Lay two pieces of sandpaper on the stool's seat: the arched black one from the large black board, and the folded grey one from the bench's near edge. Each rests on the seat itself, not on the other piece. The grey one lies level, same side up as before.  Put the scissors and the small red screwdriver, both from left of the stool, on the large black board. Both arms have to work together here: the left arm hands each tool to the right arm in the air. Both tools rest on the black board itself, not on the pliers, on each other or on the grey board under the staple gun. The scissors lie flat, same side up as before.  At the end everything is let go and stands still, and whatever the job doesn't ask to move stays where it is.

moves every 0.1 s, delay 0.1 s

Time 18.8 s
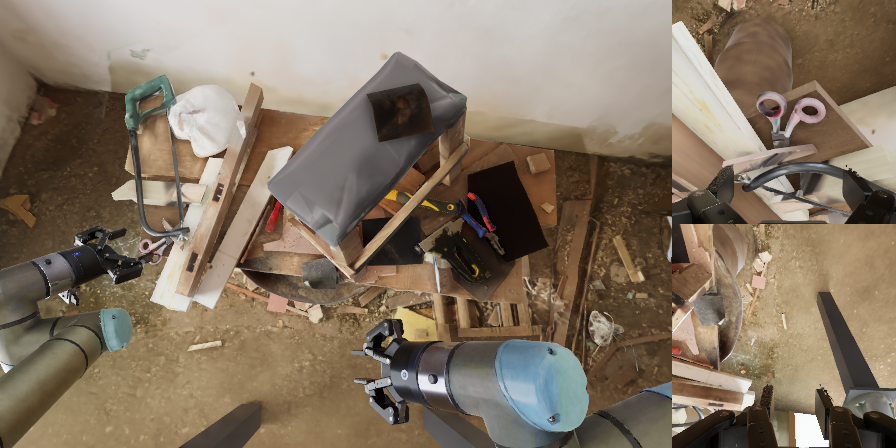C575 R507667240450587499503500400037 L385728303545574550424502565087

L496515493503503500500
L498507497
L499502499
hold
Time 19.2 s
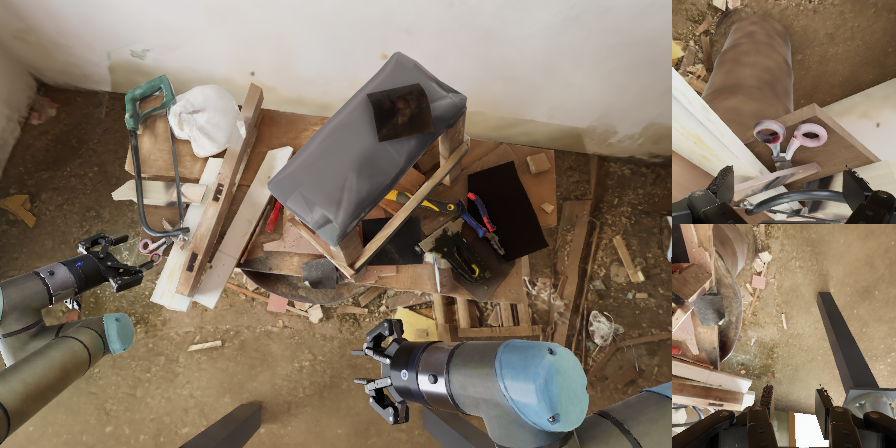C575 R507667240450587499503500400037 L384733301547572551426500568087

hold
hold
L502502501500500500489
L503504503500500500489
L505507505500500500472
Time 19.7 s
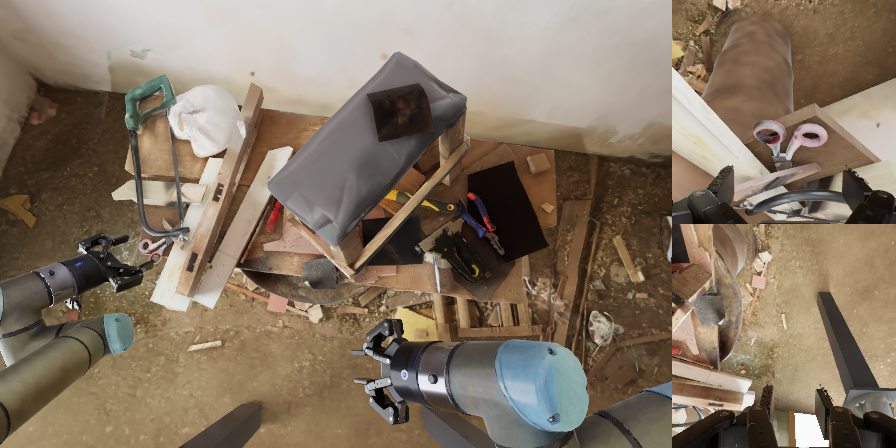C575 R507667240450587499503500400037 L384733301547572551426500568082

L506509507500500500482
L507509508500500500467
L507510508500500500481
L507510509500500500477
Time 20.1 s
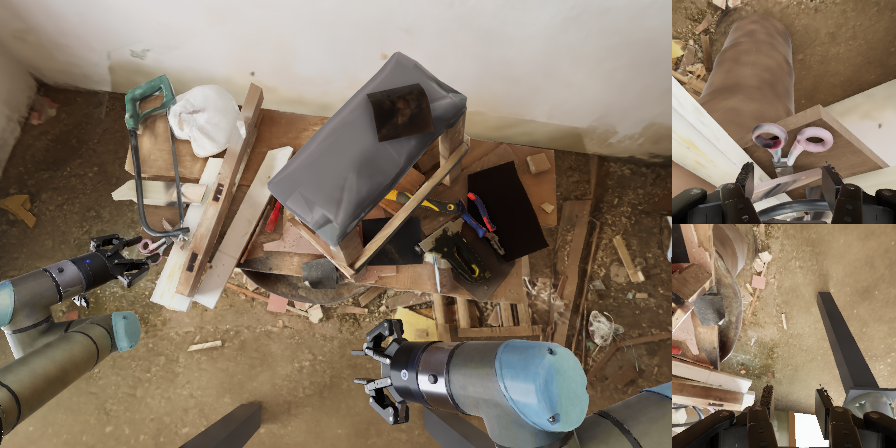C575 R507667240450587499503500400037 L386736303547572551426500567051

L508511509501500500491
L507510509501500500494
L507509507
L505507507
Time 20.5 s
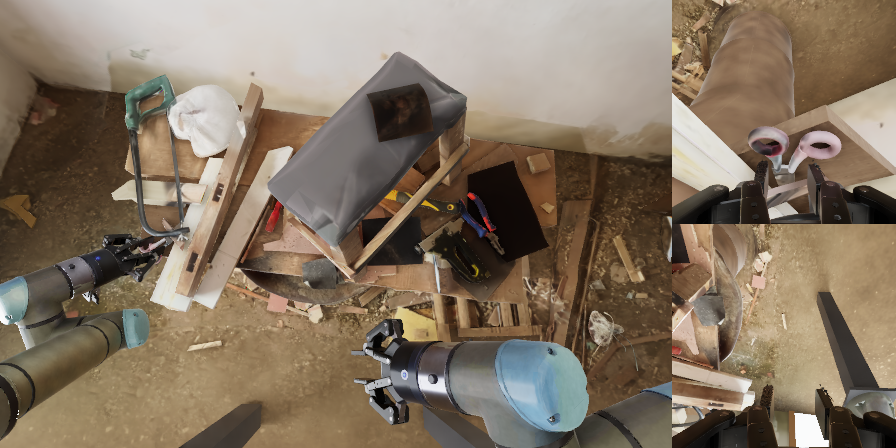C575 R507667240450587499503500400037 L389740306547572551426500567035

L505506506
L503505505
L503505505
L502503503500500500464
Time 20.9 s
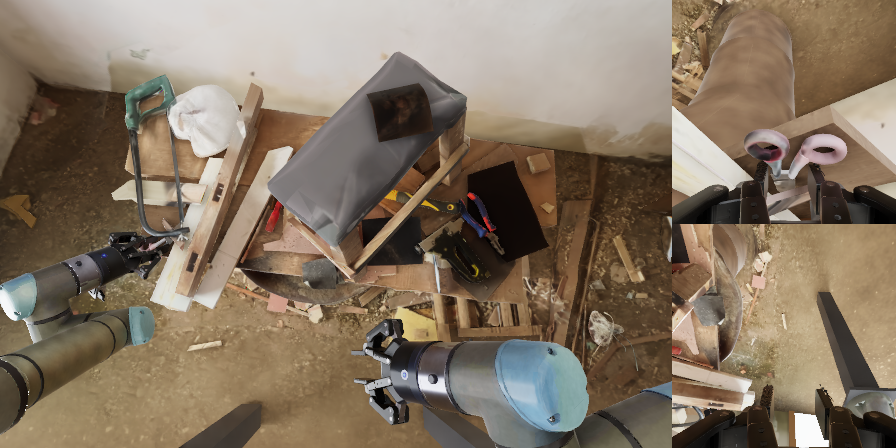C575 R507667240450587499503500400037 L390743307547572551426500567036

L502501502500500500464
L501500501500500500465
L501500501500500500474
L500500501500500500475
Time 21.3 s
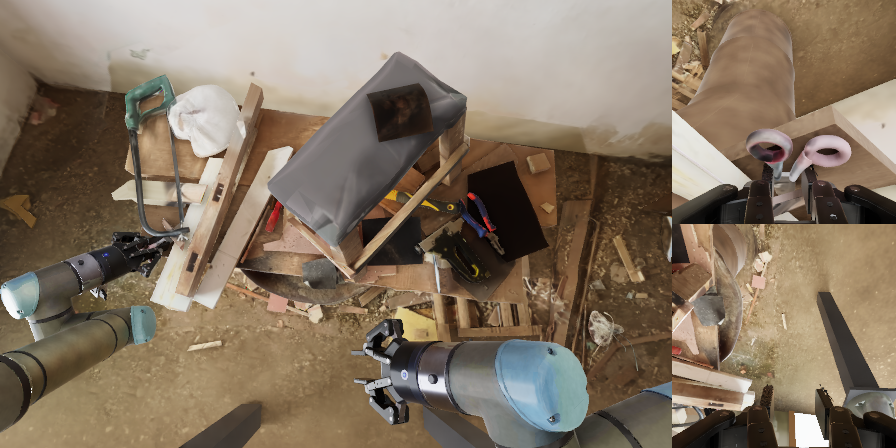C575 R507667240450587499503500400037 L390743308547572551426500567025

L500500501500500500475
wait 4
L498499497
L496499495
L494498491
L492498490
L491498488
L490499487
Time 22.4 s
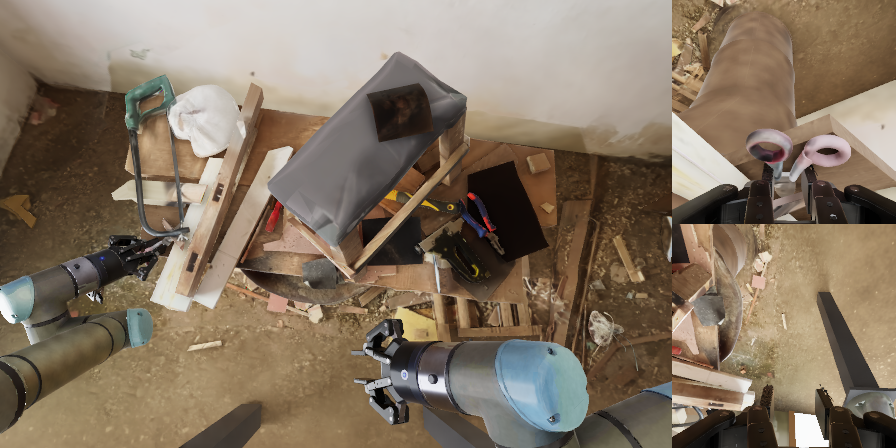C575 R507667240450587499503500400037 L388743305547572551426500567025

L490499486
L489499486
L489498487
L490498487
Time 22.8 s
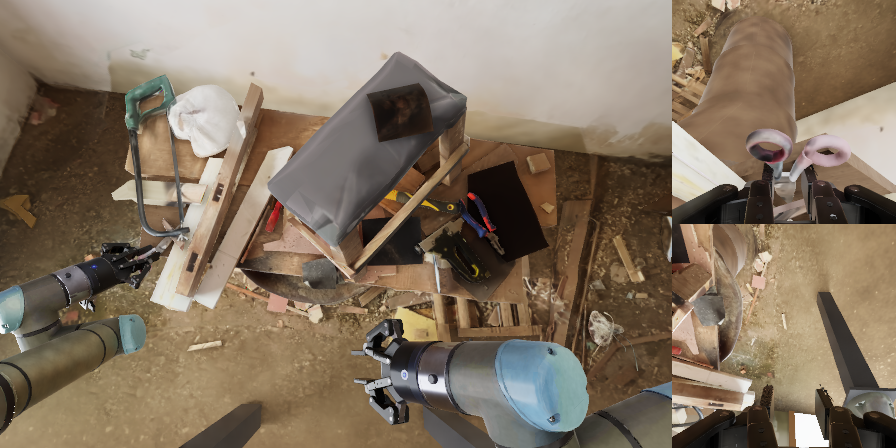C575 R507667240450587499503500400037 L385743301547572551426500567025

L490498486
L490499486
L489499486
L490499487
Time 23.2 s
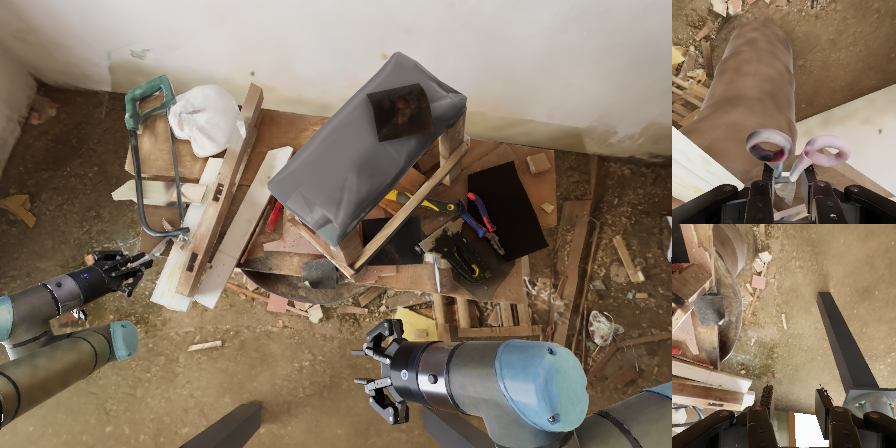C575 R507667240450587499503500400037 L381743296547572551426500567025

L490498486
L490497486
L491494487
L491491489
